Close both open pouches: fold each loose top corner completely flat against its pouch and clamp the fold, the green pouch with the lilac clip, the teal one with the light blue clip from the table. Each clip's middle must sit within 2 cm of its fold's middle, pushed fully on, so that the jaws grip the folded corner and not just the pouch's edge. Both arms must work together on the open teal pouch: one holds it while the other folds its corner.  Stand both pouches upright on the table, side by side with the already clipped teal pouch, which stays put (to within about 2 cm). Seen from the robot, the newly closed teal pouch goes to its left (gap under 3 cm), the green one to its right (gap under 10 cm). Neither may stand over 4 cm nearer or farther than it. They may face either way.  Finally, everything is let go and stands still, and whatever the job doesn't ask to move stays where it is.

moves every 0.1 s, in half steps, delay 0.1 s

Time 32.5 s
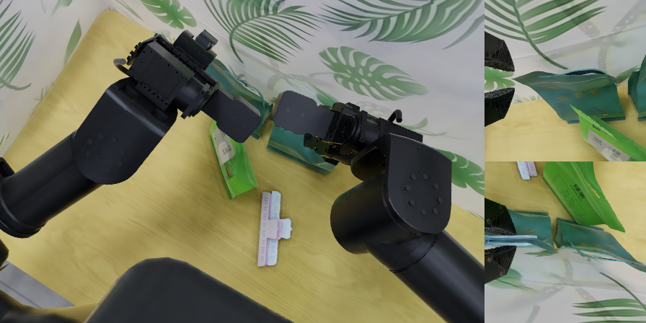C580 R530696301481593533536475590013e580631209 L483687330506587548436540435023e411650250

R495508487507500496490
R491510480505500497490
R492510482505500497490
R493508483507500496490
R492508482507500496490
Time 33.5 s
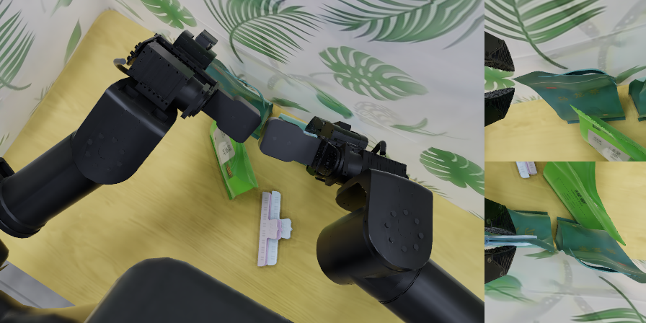C580 R528697297485590541535466587013e579633205 L483687330506587548436540435023e411649248

R500504496
R500504496
R501504497
R501504497
R501504497
R499504498
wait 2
R499502498500500500520 L498506489507494489509
R499502498500500500520 L499512478516488475509
R500500500500500500517 L491526457514484471507
R502498503500500500508 L486528452511482471500
R504482500 L486528452508482470500
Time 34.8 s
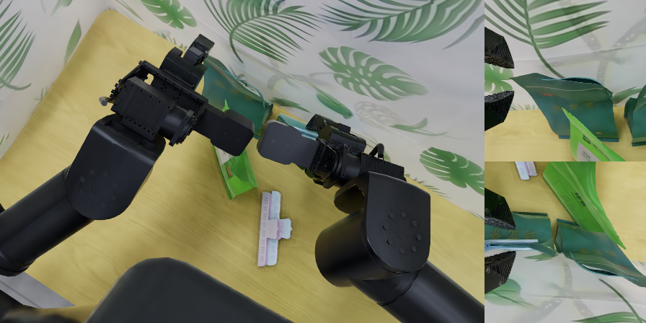C580 R528698296485590540535467588031e580633204 L483688326518577561454561436031e407648235

R504466495 L484528452506482471500e469472430
R505440493 L482526453504482470500e467468443
R506428487 L485524453502484471500
R504450495 L487516470500490484500
R500474507510506513500 L489518469499488482500
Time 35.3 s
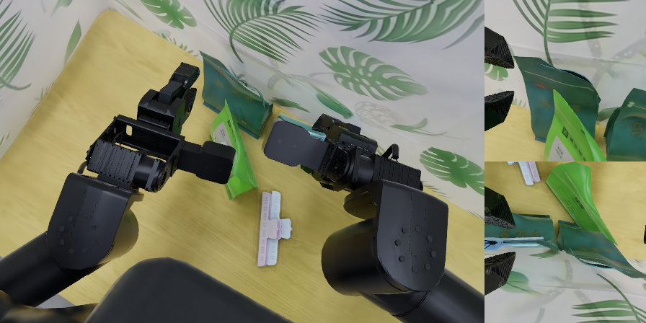C580 R529687294485590540535467588032e582632203 L480692318526568568480573434031e401641219

R496486509512516525500 L489514469502484471500e474472471
R494492513512520532500 L480524458495482468500e467466471
R486496520512520532500 L483522459494484469500
R484498528510520533500 L482522462494482469500
R477500532510520533500 L482524462494482469500
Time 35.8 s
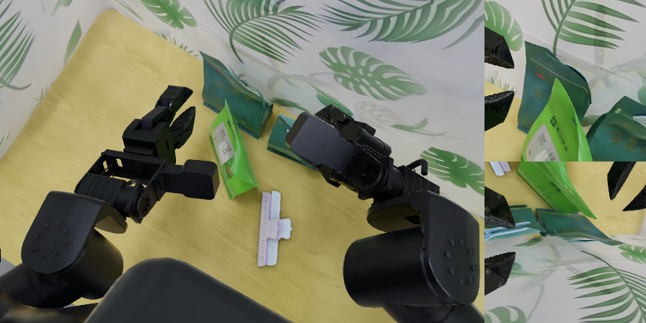C580 R527684299470579553555469577032e576639193 L479695311535560572513573433031e396634210

R479500535510522533500 L483526463492482470500e477466476
R473502534508520534500 L483528463489484469500e472468488
R472502528507520533500 L488526463487486470500
R470502520507522533500 L486528464486486471500
R465500499506522534500 L489530465485486470500e483476491
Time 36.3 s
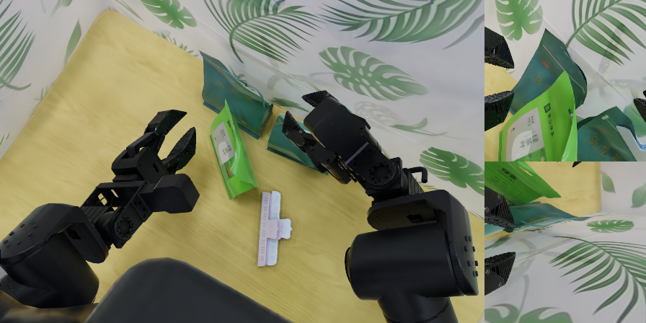C580 R521684307461566565573480565032e564646185 L477700303541555573541560431031e393628204

R462502483501522534500 L487530466485486470500e478480501
R460498459500520528500 L493528467485488474500
R457496442500518523500 L494528469485490478500
R464498445498514517500 L496522477488492484500e485494511
R467502443494512510500 L495522480488492484500e480496518
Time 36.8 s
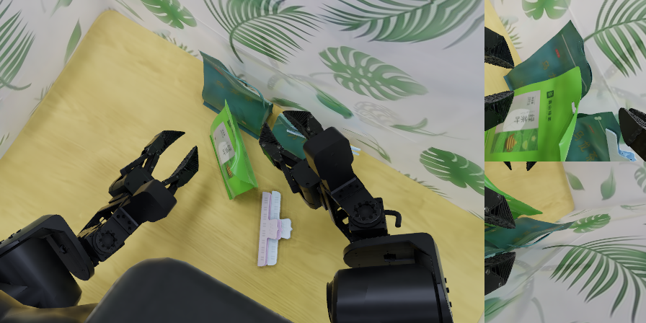C580 R512684298459555573587499550032e549651170 L476706295547553571563537431031e391624202

R467502438491510505500 L504520475487494482500
R461502432491508505500e482488446 L504522475485494481500
R473500458497504502500e496492465 L502516483490496490500
R477514465490502490500 L500520479488494486500e489500513
R472524463479504480500 L505526469480490477500e490502515
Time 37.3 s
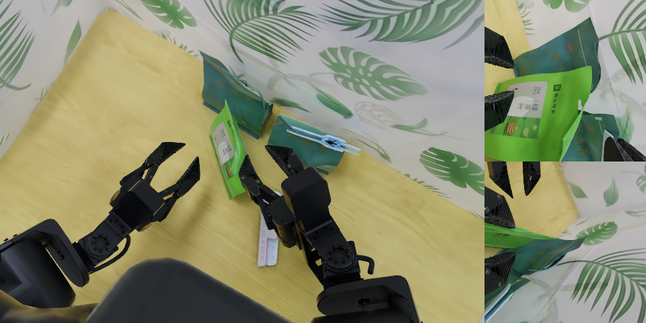C580 R506688285466562570590502543032e543650161 L478709291551553568571518432031e390624203

R468504481490500490500 L509534463476490475500
R482484506 L513532462474490476500
R503492505 L512532465473488477500
R504496502 L514530464471488478500e500506507
R504496502 L514530464470488480500e496506514
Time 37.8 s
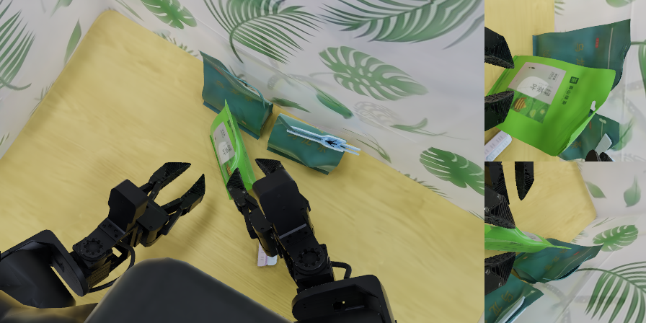C580 R502689282468567567590500543032e542650164 L481717282556556561579485441031e391625203

R502494503e512500505 L516528463469490483500
R502496503e513500506 L518528459469488486500
R505498504 L516526460468486488500
L519524461466486489500e497506511
L518520464466486494500e490508519
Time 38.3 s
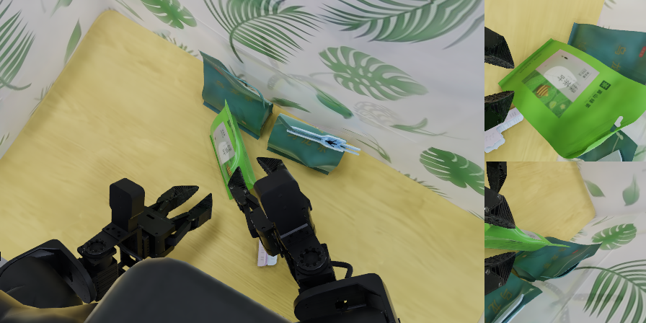C580 R503688283468567567590499543032e543650164 L484725272556566550582460460031e392626203

L516520460466490501500
L516518460464490502500
L512516465467490507500
L508514470470490513500
L509504483482494508500e500516523
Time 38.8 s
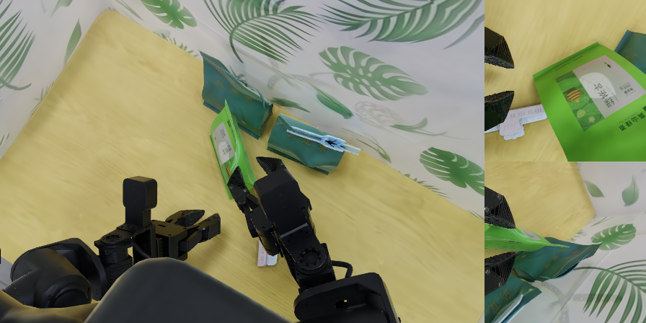C580 R502688283468567567590500543032e543650164 L486731261548582532588456482031e393629206

L507504489486498508500e496518533
L504512479482500513500
L509508479484498512500
Re512500505 L508502493492498507500
Re512500505 L505502493492500507500e497514527
